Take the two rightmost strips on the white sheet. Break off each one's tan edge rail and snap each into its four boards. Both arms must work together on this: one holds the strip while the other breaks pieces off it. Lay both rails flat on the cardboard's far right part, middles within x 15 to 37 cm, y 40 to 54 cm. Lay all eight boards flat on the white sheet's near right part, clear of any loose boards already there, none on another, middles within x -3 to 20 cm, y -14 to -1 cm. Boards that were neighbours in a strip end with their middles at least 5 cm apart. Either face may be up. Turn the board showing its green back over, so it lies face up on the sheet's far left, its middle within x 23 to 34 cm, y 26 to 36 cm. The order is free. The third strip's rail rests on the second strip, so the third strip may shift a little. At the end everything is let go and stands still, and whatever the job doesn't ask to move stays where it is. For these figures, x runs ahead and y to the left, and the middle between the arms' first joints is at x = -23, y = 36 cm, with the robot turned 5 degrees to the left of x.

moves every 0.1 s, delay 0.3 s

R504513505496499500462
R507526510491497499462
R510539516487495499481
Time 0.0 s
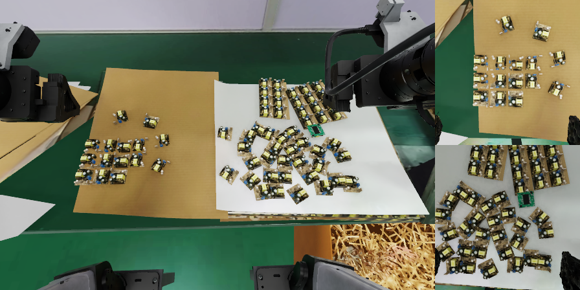C560 R558571312499588548600500503094 L429571305498589545600502501094

R513544519486495498500
R513540517488495498500
R512537516489494497500
R513537516488494497500
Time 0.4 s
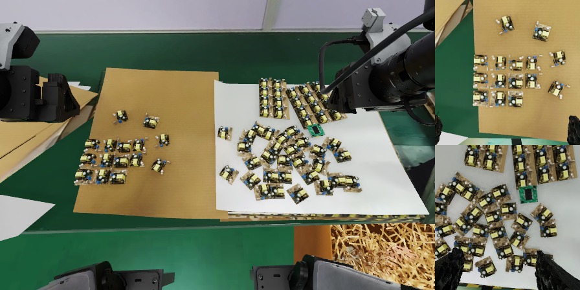C560 R559579315497592539600501506057 L429571305498589545600502501094

R513538515488494497500
R514540515487494498500
R515540514487494498500
R514538513487495498500
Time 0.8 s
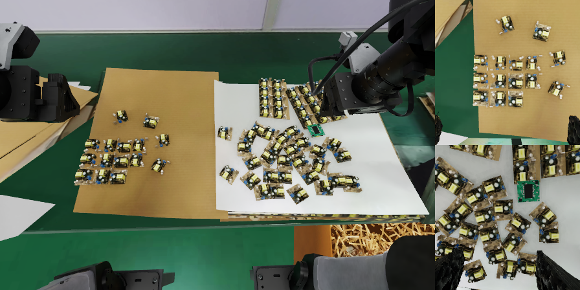C560 R562591320496597526599501511057 L429571305498589545600502501094

R514537515488495497500
R513532516490495497500
R513526515492495497500
R510519512494496498500
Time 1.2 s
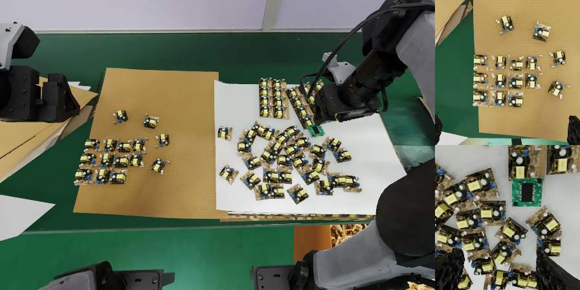C560 R565606324496599510599502516057 L429571305498589545600502501094

R508515509496497499500
R507512508498498499500
R506511508
R506510507
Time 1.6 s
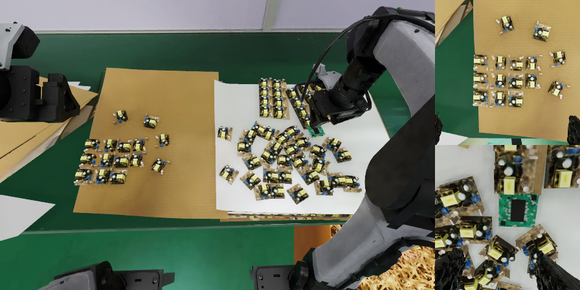C560 R568615329498600502598502520057 L429571305498589545600502501094

R505510506
R505510505
R505510504
R504511503497499500500
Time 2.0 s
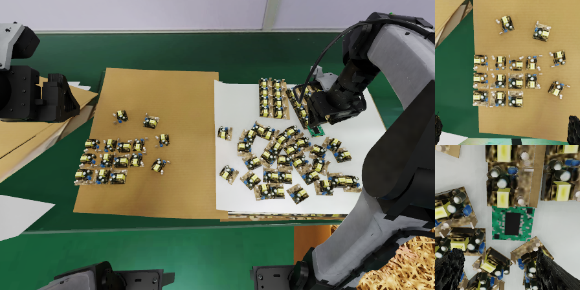C560 R569619332498600502598501521057 L429571305498589545600502501094

R504510502497500500500
R504507501497500500500
R504504500
R503502499
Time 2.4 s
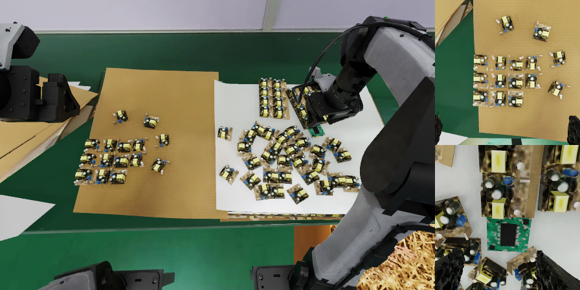C560 R569621333498600502598501521057 L429571305498589545600502501094

R503501499
R503501499
R503501499
R503501499
R503501499
R503501499
R503501499
R503501498
R502501496
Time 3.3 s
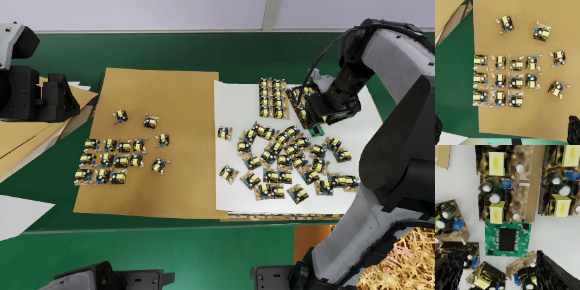C560 R569622334498600501598501521057 L429571305498589545600502501094

R500500496
R499500496
R498500496
R498500495
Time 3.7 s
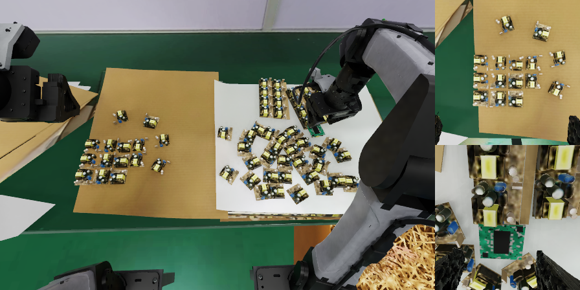C560 R570623334499600501598501521057 L429571305498589545600502501094

R498500495
R498500495
R498500495
R498500495
R498500496
R499500497
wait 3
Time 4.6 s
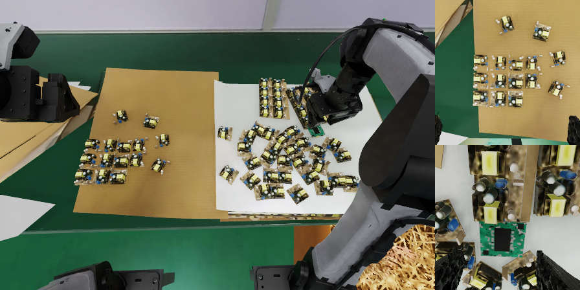C560 R570622334499600500598501521057 L429571305498589545600502501094

hold
R500504499
R500509499
R501513499
R501516499
R501517500
R502515501
R502515501
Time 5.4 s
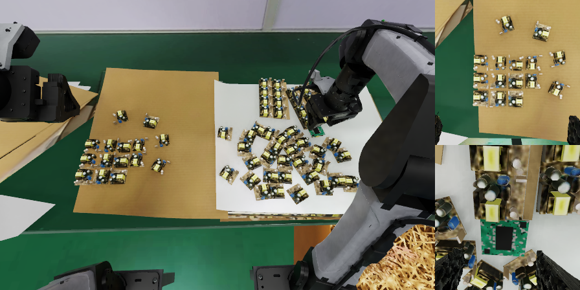C560 R570623333498600499598502521057 L429571305498589545600502501094

R502515501
R502516501
R502513502
R502511502
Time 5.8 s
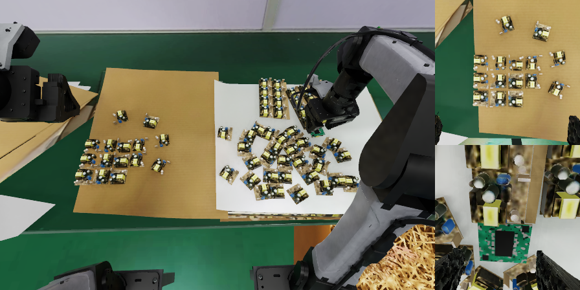C560 R570626332498600498598502521057 L429571305498589545600502501094

R502509502
R501508501
R501508501
R501508501
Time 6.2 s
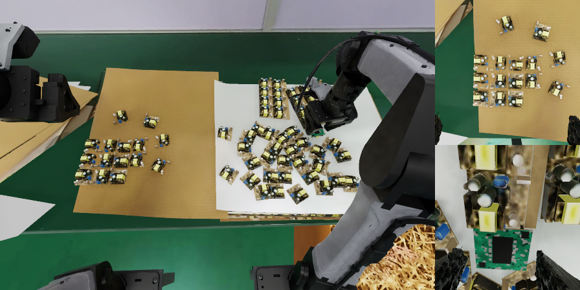C560 R571628332498600499598502521057 L429571305498589545600502501094

R500508501
R500507500
R501507500
R500507500
R500507501
R500507500
R501507501
R500507501
R500507501
R501507500
R500507501
R500507500
R501507500
R500507500
R500507501
R500507500
R501507501
R500507501
R500507501
R500507500
R501507500
R500507500
R500507501
R501507501
R500507501
R500507501
R501507500
R500507500
R500507501
R500507501
R501509501
R501511501
R501511501
R500510501
R500509501
R500508500
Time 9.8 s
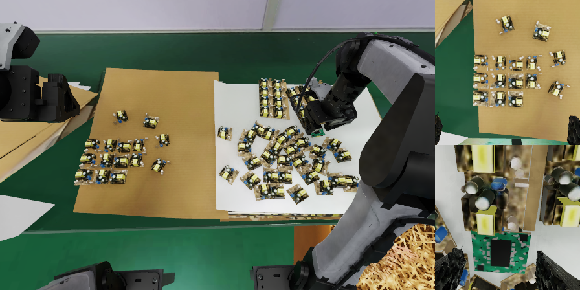C560 R571629333498600499598502521057 L429571305498589545600502501094

R500508500
R500508500
R500507500
R500507500
R500505501
R500504501
R500504501
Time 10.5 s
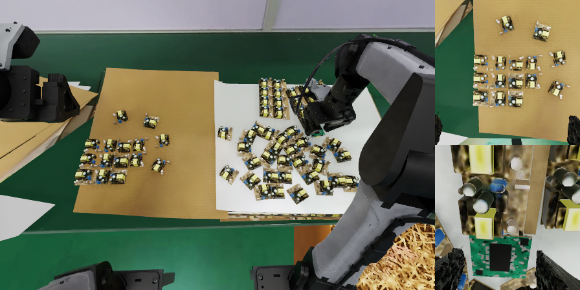C560 R571630332498600499598502521057 L429571305498589545600502501094

R500504501
R500504500
R500504501
R500504501
R500504501
R500504500
R500504500
R500504500
R500503500
R500503500
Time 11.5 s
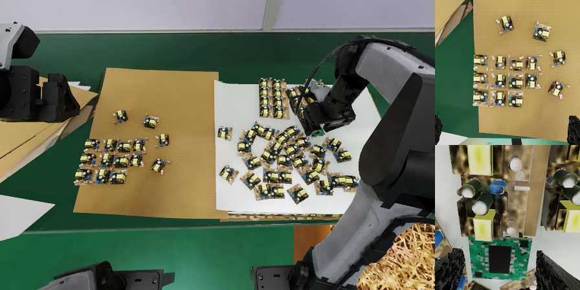C560 R571630333498600499598502521057 L429571305498589545600502501094

R500503500
R500503500
R500503500
hold
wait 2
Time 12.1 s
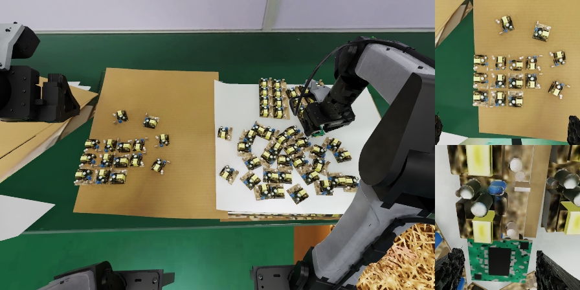C560 R571630333498600499598502521057 L429571305498589545600502501094

hold
hold
R500500500500501500460 L500500500500500500486
R500500500500501500460 L500500500500500500486
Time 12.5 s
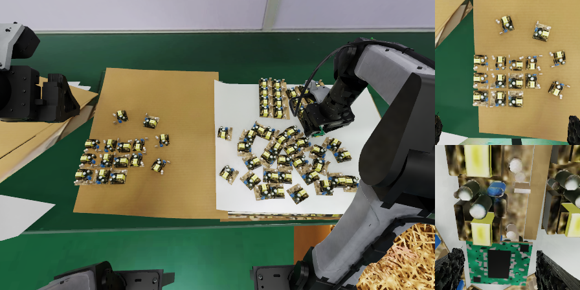C560 R571631333499600500598501521057 L429571305498589545600502501094

R500500500500501500463 L500500500500500500492
R500500500500500500466
R500500499500500500466
R500500499500500500466
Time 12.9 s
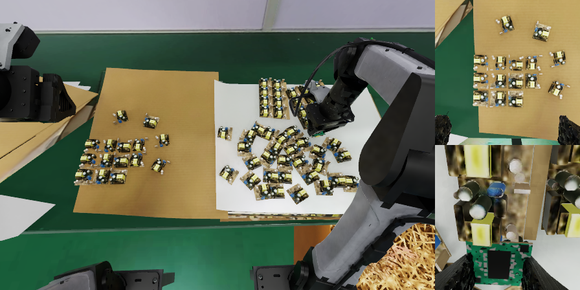C560 R571631333499600500598501521035 L429571305498589545600502501080

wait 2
R498485500 L508503506502500495500
R496470500 L517506513504500491500
R496468500 L517506513504500490500
R490459502506501503490 L526505521507500485500
R484455501510501506490 L534504527510500481500
R484458500510501506490 L531503525509500483500
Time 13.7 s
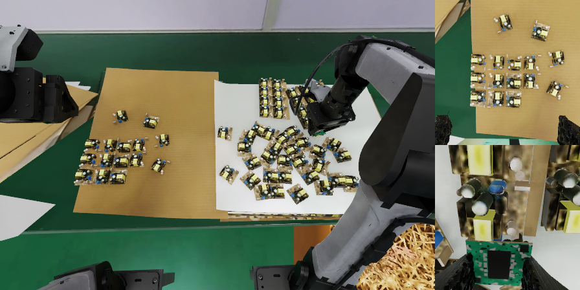C560 R571630333498600499598502521035 L429572306499590544600500501080

R480457504516501508490 L534502526509500480500
R478462506520501510490 L537499528511500478500
R480471506518501510490 L533500524509500481500
R480473511521501511490 L537499524509501479500
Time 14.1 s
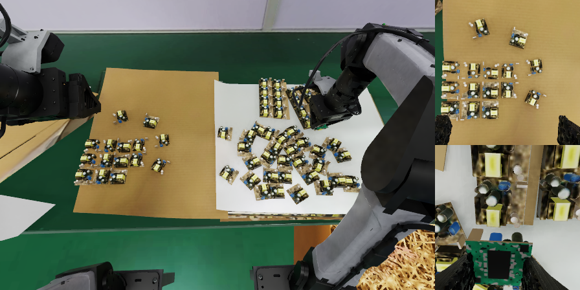C560 R570622334496600505598502521035 L436577311512588547599486502080

R481473516525501512490 L540497526510502477500
R484475515522501510490 L534497521508502480500
R483470517524500511490 L537497522508503479500
R481467521527499512490 L541496524508504476500
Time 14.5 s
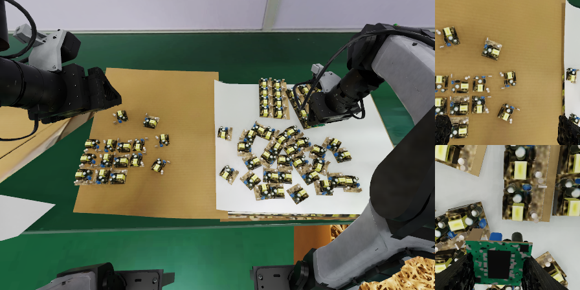C560 R565618333490598514597507521035 L444579316524583550596472502080

R483471517523499511490 L535497519506504480500
R482468518525498511490 L538498519505505478500
R481466520528497512490 L541498521505505476500
R483468516524497510490 L535498516504505480500
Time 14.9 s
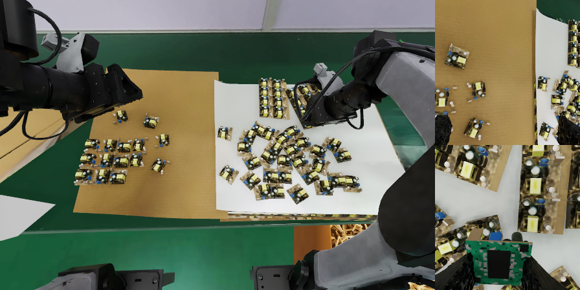C560 R561617334480593530597513522035 L454583321540575553588453499080

R482465517526496511490 L538499517503507479500
R481463519529495512490 L541497517504508477500
R477464515531493514490 L549500516503510474500
R476461516533492514490 L552502515501511472500
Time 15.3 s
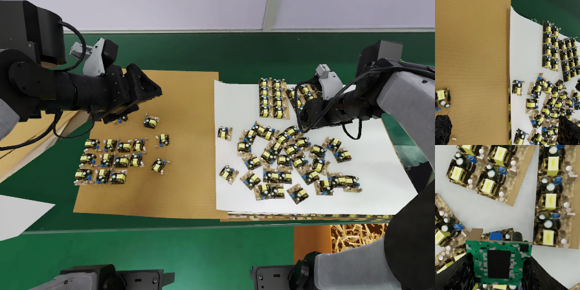C560 R557616335472586544595518525035 L463586326554566552579439497080

R475457517535490514490 L552498514501512472500
R475455516536489514490 L551496513501513472500
R474455514536488513490 L551495510500515472500
R474454512536487513490 L551495507499516473500
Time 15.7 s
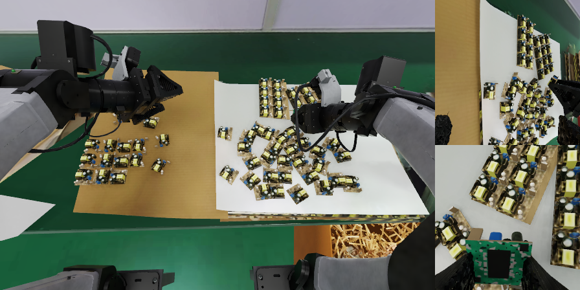C560 R552615336461573557592524532035 L475591330570555547564423494080

R473453510537485512490 L550495504498517474500
R473452507537484511490 L549495501498518475500
R473451504537483509490 L548495498497519476500
R474452502537482508490 L546496495497519477500
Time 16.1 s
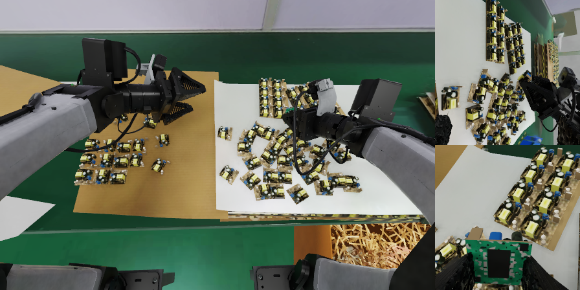C560 R546614336449553568586527544035 L489596333585539536544410493080

R479457502530485505490 L533492494499515483500
R479463500527485504490 L528492492499515485500
R480467497524486503490 L525491492499514487500
R480472495522486503490 L525495492499515488500
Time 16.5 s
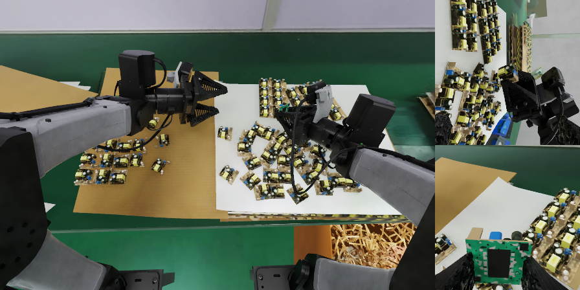C560 R540610337438530572578522558035 L503600335595522521524403496080

R482474495519487502490 L522495492499513490500
R483474495518488501490 L518490494501512491500
R483476494516489501490 L516486496503510491500
R483479493514489501490 L515487496504510492500
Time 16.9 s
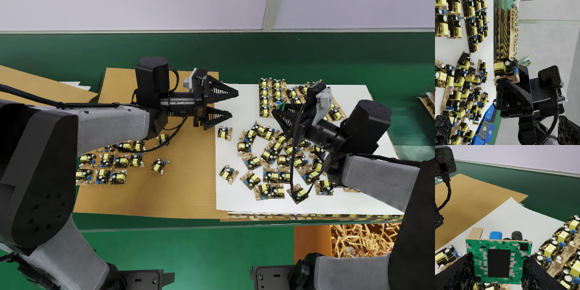C560 R537607337432517571573516566035 L509601334598514512514401499080

R484481494513490501490 L514489496503509493500
R485482494512491500490 L513490496503509494500
R485483493512491500490 L513491496503508494500
R486484493511491500490 L512492496503508495500
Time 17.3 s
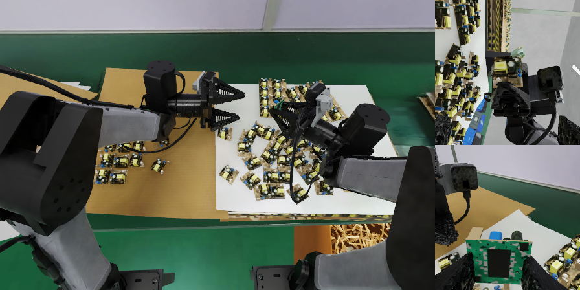C560 R535604336427508568568510572035 L513603333600507504507400503080

R488485494509492500490 L509492496503507496500
R489486495507494499490 L507491496503505497500
R490486495506495499490 L505491497504504497500
R490488496506495499490 L505493497504504498500
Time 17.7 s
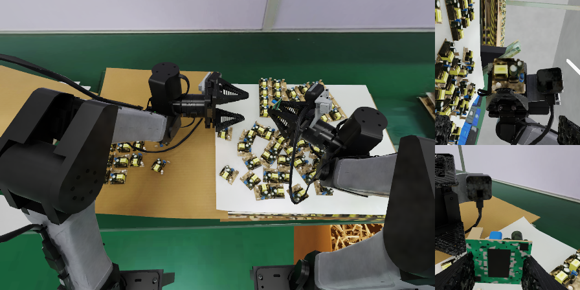C560 R533603336424503565566507575035 L516603333600503500503400504080

R491488496506495499490 L504494497504504498500
R491488496506495499490 L504496497503504499500
R491489496505495499490 L504495497503504499500
R491490496504495499490 L504496497503504499500
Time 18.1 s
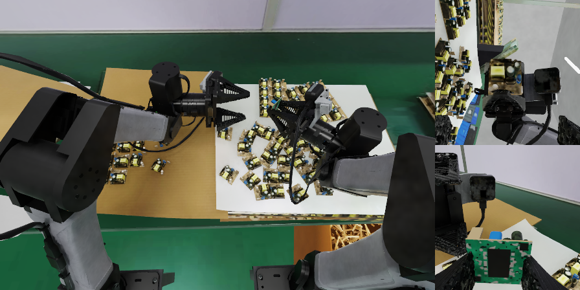C560 R533603335424502565565505576035 L516602333600502499502400503080

R491490496504495499490 L505496497503504499500
R491490496504495499490 L504496498503504499500
R492490497504496499490 L504496498503503499500
R492490497504496499490 L504496498503503499500
R492490497504496499490 L504496498503503499500
R492490497504496499490 L504496498503503499500
R492490497504496499490 L504496498503503499500
R493490497504496499490 L504497498503503499500
R495490498504497499490 L503498498502503499500
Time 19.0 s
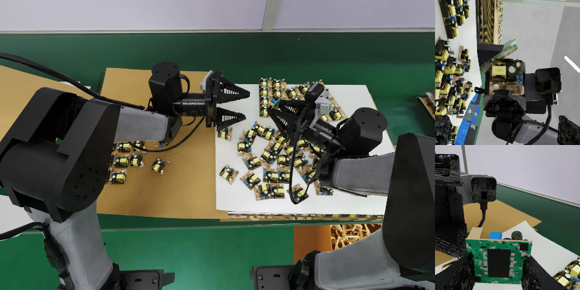C560 R533602335424502564564505576035 L516601333600502498502400503080

R498491499504498499490 L501499499
R499491499504499499490
R499491500504499499490
R499491500504499499490
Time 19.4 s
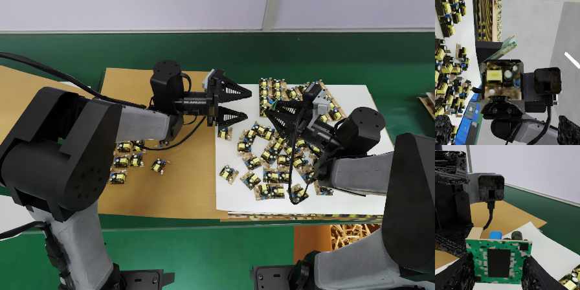C560 R531602334422502562562505578035 L517601333600501496501400501080

R499491500504499499490
R499491500504500499490
R499491500504500499490
R500491500504500500490
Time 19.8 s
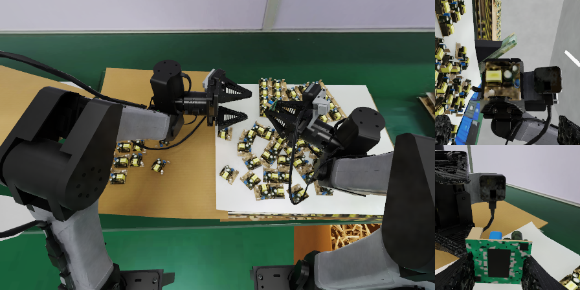C560 R531602334421502562562505578035 L517601332600501495501400501080

R500491500504500500490 L508500499
R500492500503500500490 L517500498
R500494500 L524500497
R500494501 L525500499
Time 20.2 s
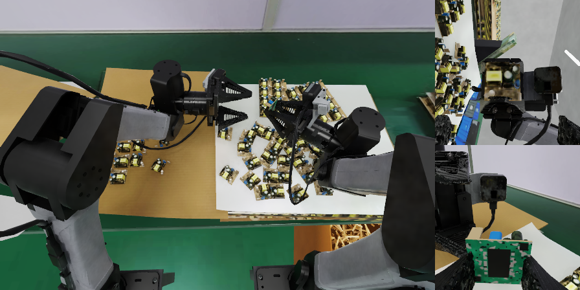C560 R531602334421501562562504579035 L518600332600501495501400500080

R500494501 L521500503500496500500
R500494500 L515501506499495500500
R500494501 L512501507499494500500
R500494501 L511501507499495501500
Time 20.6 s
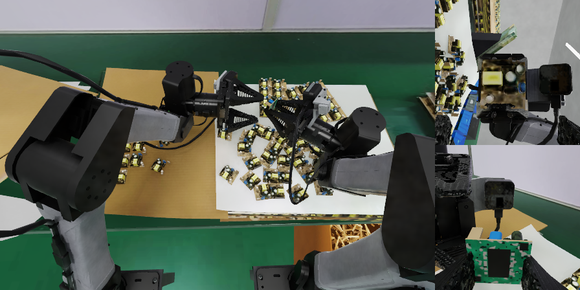C560 R531601334421501562562503579035 L525600329599500490500400500080

R500494501 L511500507500495500500
R500494501 L510500506500495500500
R500495501 L510502506499495501500
R500495500 L510502506499495501500
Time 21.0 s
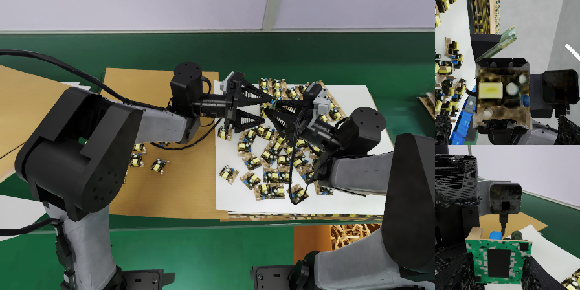C560 R531601334421501562562503579035 L529600329600500491500400500080

R500495500 L507501506499496501500
R500495500 L504503506498496501500
R500495501 L502505507498496501500
R500495500 L501505507498496501500
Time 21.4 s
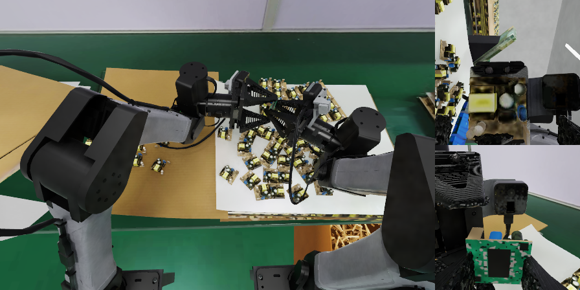C560 R531601334421501562562504579035 L532599329600500491500400499080

R500495501 L501504506498495501500
R500495500 L501502506498495501500
R500495500 L501502506499496501500
R500495501 L501502505499496501500
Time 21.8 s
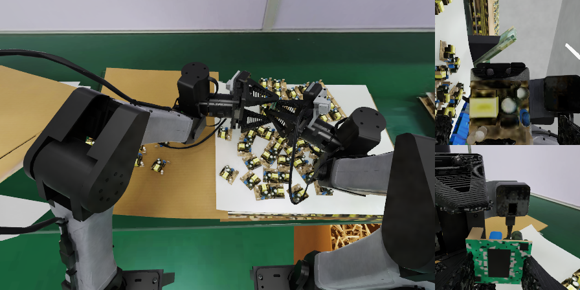C560 R531601334421501562562504579035 L532600329600500491500400499080

R500495501 L501502505499496501500
R500495501 L501502505499496501500
R500495501 L501502505498496501500
R500495500 L501502505498496501500
R500495500 L501502504499497501500
R500496501 L501502503499497501500
